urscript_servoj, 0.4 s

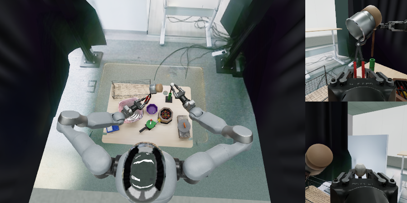R joints 1 33 -81 93 72 35 7, 612 -155 304, 82 58 -4, 58 -82 0, 27. L joints -1 -37 93 -100 -68 -29 -16, 522 42 207, 68 -69 -25, -71 -71 1, 28. Camera 13 -20 1427, 37 1 -93, 5 -100 1
servoj([0.0232, 0.5701, -1.4076, 1.6217, 1.2553, 0.6069, 0.1274]) # right
rq_move(187) # right
servoj([-0.0231, -0.6544, 1.6217, -1.7377, -1.1942, -0.5148, -0.2804]) # left
rq_move(185) # left

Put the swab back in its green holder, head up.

servoj([0.0017, 0.5810, -1.4107, 1.5943, 1.2500, 0.6288, 0.1227]) # right
rq_move(221) # right
servoj([-0.0202, -0.6539, 1.6191, -1.7360, -1.1942, -0.5158, -0.2793]) # left
rq_move(255) # left
